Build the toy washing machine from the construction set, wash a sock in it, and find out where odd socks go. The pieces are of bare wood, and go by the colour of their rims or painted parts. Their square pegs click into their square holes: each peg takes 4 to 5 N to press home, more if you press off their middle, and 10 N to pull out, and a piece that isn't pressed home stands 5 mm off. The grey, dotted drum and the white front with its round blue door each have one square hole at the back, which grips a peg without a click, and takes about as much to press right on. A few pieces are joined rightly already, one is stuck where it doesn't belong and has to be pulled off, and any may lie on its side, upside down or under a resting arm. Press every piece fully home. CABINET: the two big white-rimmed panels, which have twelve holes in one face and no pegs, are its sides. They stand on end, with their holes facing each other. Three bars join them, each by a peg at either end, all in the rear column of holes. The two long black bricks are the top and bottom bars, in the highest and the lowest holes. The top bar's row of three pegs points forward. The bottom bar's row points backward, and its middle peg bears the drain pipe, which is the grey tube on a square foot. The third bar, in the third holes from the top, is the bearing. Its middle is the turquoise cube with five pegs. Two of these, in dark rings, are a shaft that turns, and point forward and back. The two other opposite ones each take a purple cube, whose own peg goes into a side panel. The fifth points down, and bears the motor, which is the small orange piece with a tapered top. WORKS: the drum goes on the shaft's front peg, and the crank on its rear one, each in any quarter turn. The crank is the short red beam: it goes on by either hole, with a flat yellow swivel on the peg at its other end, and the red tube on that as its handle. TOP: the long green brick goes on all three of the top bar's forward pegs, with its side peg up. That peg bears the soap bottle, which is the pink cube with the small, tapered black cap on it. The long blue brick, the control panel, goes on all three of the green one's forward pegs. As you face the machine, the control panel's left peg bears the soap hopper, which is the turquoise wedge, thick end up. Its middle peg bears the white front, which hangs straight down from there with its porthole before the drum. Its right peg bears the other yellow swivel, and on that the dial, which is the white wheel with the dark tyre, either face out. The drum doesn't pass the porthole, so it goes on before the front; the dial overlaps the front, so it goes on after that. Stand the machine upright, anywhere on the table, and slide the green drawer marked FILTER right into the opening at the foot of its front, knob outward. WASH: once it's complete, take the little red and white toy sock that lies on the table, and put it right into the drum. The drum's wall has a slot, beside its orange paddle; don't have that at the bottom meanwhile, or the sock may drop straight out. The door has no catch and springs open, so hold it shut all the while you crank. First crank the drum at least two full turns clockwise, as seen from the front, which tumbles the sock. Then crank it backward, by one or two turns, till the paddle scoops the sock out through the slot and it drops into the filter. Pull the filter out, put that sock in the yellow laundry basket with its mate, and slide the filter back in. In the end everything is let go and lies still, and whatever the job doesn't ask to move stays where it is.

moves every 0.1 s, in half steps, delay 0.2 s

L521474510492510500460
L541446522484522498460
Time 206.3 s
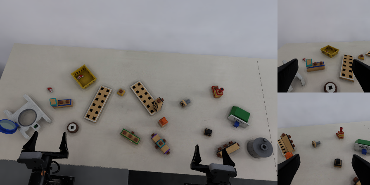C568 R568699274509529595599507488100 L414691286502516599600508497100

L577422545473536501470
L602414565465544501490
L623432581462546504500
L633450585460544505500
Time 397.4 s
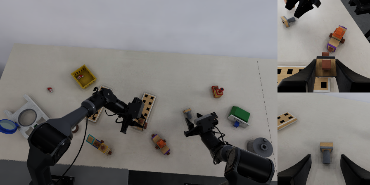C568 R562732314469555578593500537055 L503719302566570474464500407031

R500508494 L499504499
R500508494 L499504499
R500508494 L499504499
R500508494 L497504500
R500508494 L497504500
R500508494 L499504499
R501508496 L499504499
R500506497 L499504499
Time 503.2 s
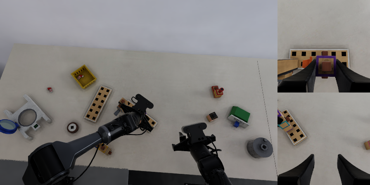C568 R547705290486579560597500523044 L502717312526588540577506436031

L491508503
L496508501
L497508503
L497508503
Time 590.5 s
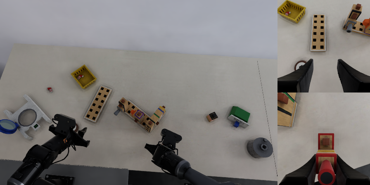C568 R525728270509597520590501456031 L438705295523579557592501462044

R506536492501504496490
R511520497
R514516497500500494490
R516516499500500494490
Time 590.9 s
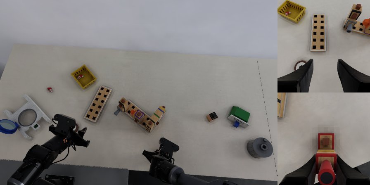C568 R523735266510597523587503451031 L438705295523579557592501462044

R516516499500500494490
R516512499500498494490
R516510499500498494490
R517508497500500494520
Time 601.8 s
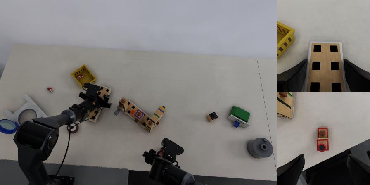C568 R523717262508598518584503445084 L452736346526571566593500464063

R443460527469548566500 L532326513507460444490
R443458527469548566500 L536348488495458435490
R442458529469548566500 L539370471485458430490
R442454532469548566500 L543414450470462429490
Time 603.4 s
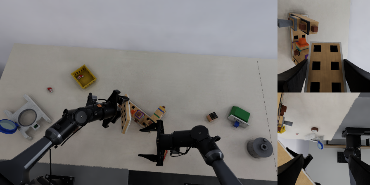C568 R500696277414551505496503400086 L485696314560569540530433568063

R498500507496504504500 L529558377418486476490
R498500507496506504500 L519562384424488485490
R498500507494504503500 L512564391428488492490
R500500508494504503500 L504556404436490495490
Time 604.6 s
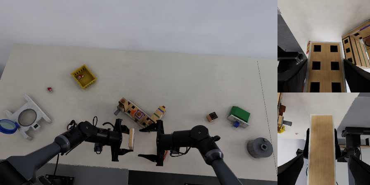C568 R500696277414551505496502400086 L491714281569572498506497600063

R500502508496504501500 L499500484493502498490
R500502508494506503500 L499500484493502498490
R500500508494506503500 L499502484493502498490
R500502508496504501500 L499500484493502498490
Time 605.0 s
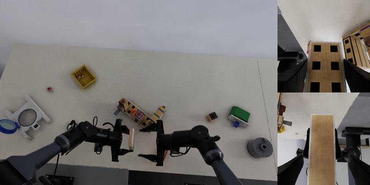C568 R500696277414551505496502400086 L491714281570572497506498600063

R500502508496504501500 L499500484493502498490
R500502508494506503500 L500500486493502498490
R500502508494506503500 L500500486493502498490
R500502508496504501500 L499500484493502498490
R500502508496504501500 L499500484493502498490
R500500508494506503500 L500500486493502498490
R500502508494506503500 L500500486493502498490
R500502508494504503500 L499500484493502498490
R500502508496504501500 L500500486493502498490
R500502508496504501500 L500500486493502498490
R500500508494506503500 L500500486493502498490
R500500508494506503500 L499500484493502498490
R500502508496504501500 L500500486493502498490
R500502508496504501500 L499500487494502500490
R500500508496504501500 L500500489
R500500508494506503500 L500500489
R490506513499504504500 L500500489
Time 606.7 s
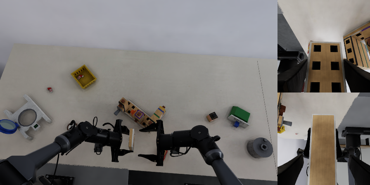C568 R500696277414551505496502400086 L491714280570572497506499600063

R483510517503504503500 L499500490
R474516517 L499500490
R473518515 L499500490
R476516512496504501500 L499502493
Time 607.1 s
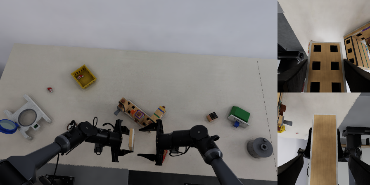C568 R499696278414550505496503400086 L491714280570572496506500600063

R480516511496504501500 L499500493
R480514511496506501500 L499500493
R481512512497506503500 L499502493
R481510512497506503500 L499500493
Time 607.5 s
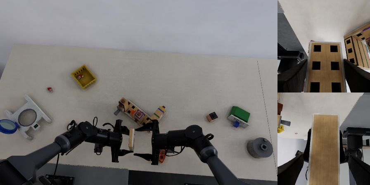C568 R495699278414550505496504400086 L492714280570572496506500600063

R486510511 L499500493
R489510511 L499500493
R489510511 L499502493
R491508511 L499502493
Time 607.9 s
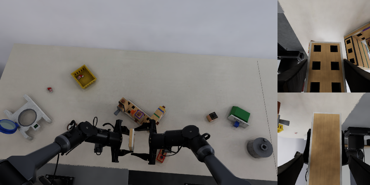C568 R493699279413549506496504400086 L492714280570572496506500600063

R493506510 L499502493
R496504510497504500460 L499502493
R496504510497504500460 L497502494
R497504511497506500460 L497502494
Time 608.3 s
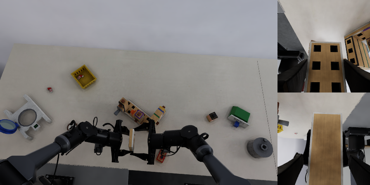C568 R492700279413549505496504400080 L492714279570571496506500600063

R496504510497504500460 L499502496
R496504510497504500460 L499500496
R496504510497504500460 L499500496
R496504510 L499500496
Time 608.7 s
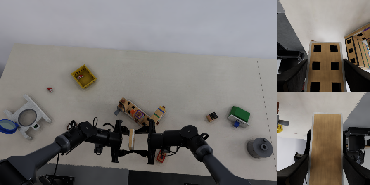C568 R492700279413549506496504400064 L492714279570571495506500600063

R496504510 L499500496
R497504508 L499500496
R498502510 L500500494
R500502508 L501500496
R500502508 L501498496
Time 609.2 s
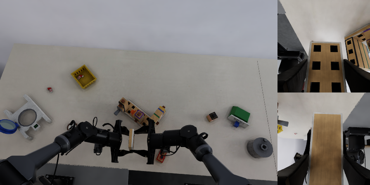C568 R492700279413549505496503400064 L491714279569572495506501600063

R500502508 L501498496
R500502508 L501498496
R500500508 L501498496
R501500507 L503498497
R501500507 L504498496
R501500507 L503498497
R501500507 L503498497
R501500507 L503498497
R501500507 L503498497
R500500506 L503498497
R500500506 L503498497
L503498497
L503498497
L503498497499502499514
L503498497499500499514
L503498497499500499512
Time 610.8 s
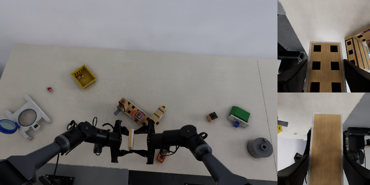C568 R491701279413549505496503400064 L491714279569572495506501600064

R499494496
R500494494
R500494494
R500494494
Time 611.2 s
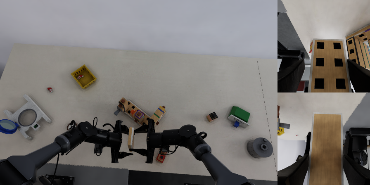C568 R491702280414550506494501400063 L491714279570571494506502600076

R500494494
R500494494
R500496494
R499496496
R500496497
R499496496
R499496496
R500496497
R500496497
R499496496
R499496496
R500496497
R499496496
R499496496
R500496497
R500496497
R499496496
R499496496
R500496497
R500496497
R499496496
R500496497
R500496497
R499496496
R499496496 L484486504
R500496497 L469470508503500500500
R500496497 L456458506
R500496497 L453452506
R500496497 L467466504
R500496497 L483480503
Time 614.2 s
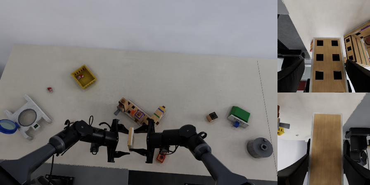C568 R491701280414550506494501400063 L487710279570571495507500600076

R500496497 L494488506
R500496497 L497490506
R500496497 L498490507
R499496496 L498490507
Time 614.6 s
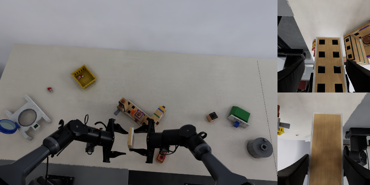C568 R491701280414550506494502400063 L485708279570571494508501600076

R499498496 L498490507
R500498497 L498490507
R500498497 L498490507
R500498497 L498492507
R499498496 L500494506
R500498497 L500496503
hold
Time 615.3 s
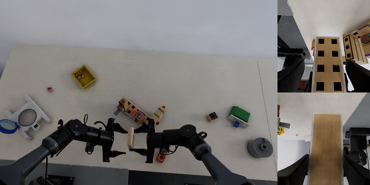C568 R491701280414550506494502400063 L484707279570571494507501600076

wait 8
L490500504511506503500
L480502505523514506500
L470506507535522510500
L462514506541526513500
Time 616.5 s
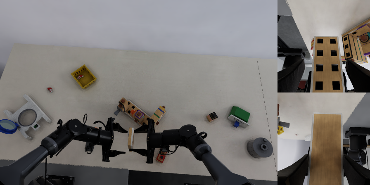C568 R491701280413550506494502400063 L484706280570572496508498600076

L455520508546530519500
L449522511549534522500
L443522513553540526500
L439522517558544528500
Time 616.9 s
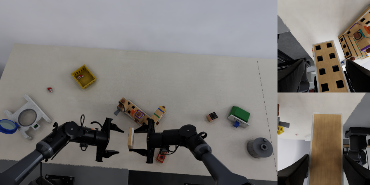C568 R491701280413550506494502400063 L478707280565576501524479595076

L435520519560546531500
L435518522560548531500
L433514523560548533500
L435512524559550535500
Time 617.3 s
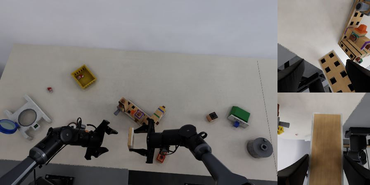C568 R491701280413550506494502400063 L469709282555583510549458576076

L436508526559550535500
L437506527559550538500
L439502529557552539500
L440498530556552540500
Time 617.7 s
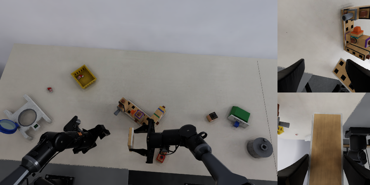C568 R491701280413550506494502400063 L459710285544587523575450544076

L443494530553550540500
L446492530552550542500
L450488529549546542500
L454486528545544540500
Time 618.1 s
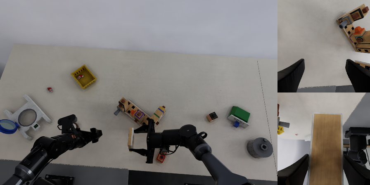C568 R491701280413550506494502400063 L449709289535586537591460507076

L461486526540540536500
L466486525536538534500
L471486522533534532500
L474486519532530530500
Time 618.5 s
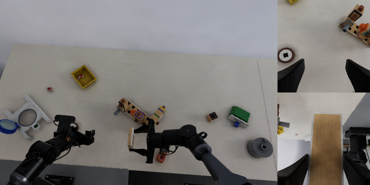C568 R491701280413550506494502400063 L442707292527583548596481478076

R496484507514494500490 L484492512522520520500
R493470515527490499490 L493496510513512510500
R491460525541484496490 L501498507507506504500
R491458528548480495490 L503498506504504501500
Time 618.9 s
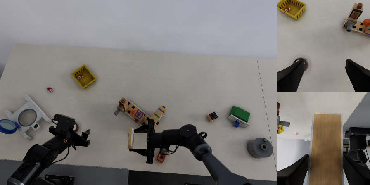C568 R491700280413549506495505400063 L438705294523580556593499464076

R492460532555476491490 L503498506
R494460534560476490490 L503498506
R495464538565472484490 L504498504
R497466542571470481490 L504500504
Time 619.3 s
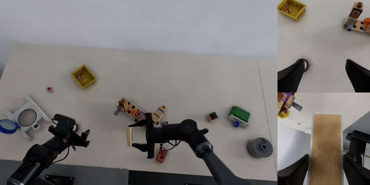C568 R490693285413549509507530405063 L437705294522580556593500463076

R499472545572468477490 L504500504
R501476547574468476490 L504498504
R502486548573466471490 L504498504
R505494551571466470490 L504498504
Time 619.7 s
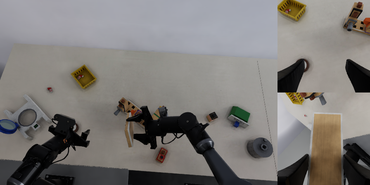C568 R490687291416552513527561426063 L437705294522580556593500463076

R506500555568464467490 L506498506
R508506560567464466490 L504500504
R509508561567462466490 L504500504
R510510562567462463490 L504498504
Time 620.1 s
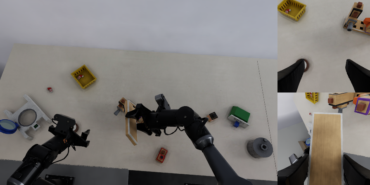C568 R491685298421559516550577461063 L437705294522580556593500463076

R510508565567462463490 L504498504
R510508568566462461490 L504500504
R512510569564460460490 L504498504
R513512568563460459490 L504498504
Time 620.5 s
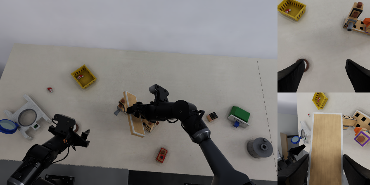C568 R494686306429567521569573502063 L437705294522580556593500463076

R513514568561458457490 L504498504
R515512570560458456490 L504498504
R516522565554456453490 L504498504
R519532560550456451490 L504498504
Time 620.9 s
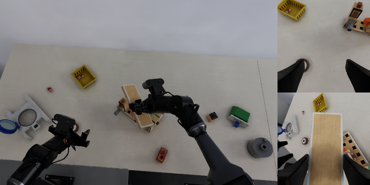C568 R497688315438574527577550540063 L437705294522580556593500463076

R521548547542456451490 L504498504
R523558539535456452490 L503498506
R518570530526464461490 L503498506
R514578526520470469490 L504500504
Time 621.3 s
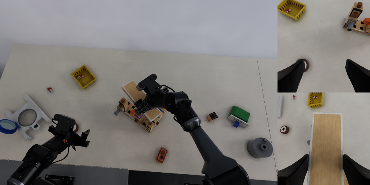C568 R501694321451582530572518567063 L437705294522580556593500463076

R504558518513482482490 L503500503
R498534516510490490490 L503500503
R494512511509496497490
R493504513508498500490
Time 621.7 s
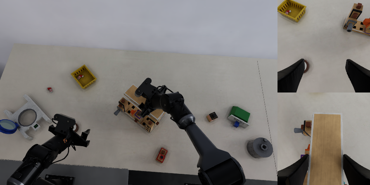C568 R504704323460587529562503578063 L438705295523579556593500462076

R493504510507498499490
R493502510506500500490
R493502510
R493502510
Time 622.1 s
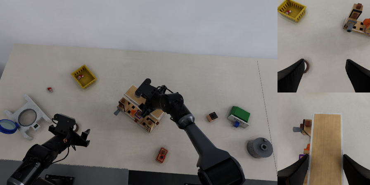C568 R504705324460587530561501579063 L438705295523579557593500462076

R493502510
R493502510
R493502510
R493502510
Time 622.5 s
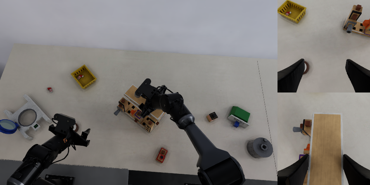C568 R504705324460587530561501579063 L438705295523579557593500462076

R493502510
R494502508
R497504506
R500504503
hold
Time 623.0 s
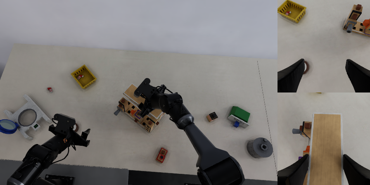C568 R503705325459586531561500579063 L438705295523579557593500462076

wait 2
R492500489
R483500480
R478498471
R479492473
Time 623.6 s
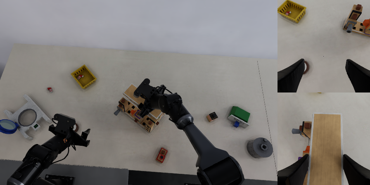C568 R503706324460586531561500579063 L438705295523579557593500462076

R485486481
R488484484
R489484486504502501490
R489484486
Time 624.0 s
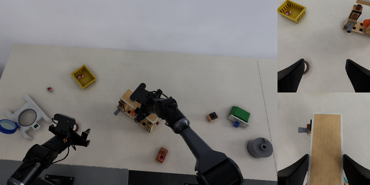C568 R500707320460587530561500579063 L438705295523579557593501462076

R489486486
R492486491
R496490496
R499494499
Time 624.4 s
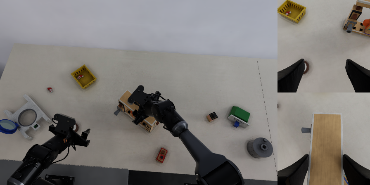C568 R498707317461587531561500579063 L438705295523579557593501462076

R500494500
R500490500
R499488501
R499488501
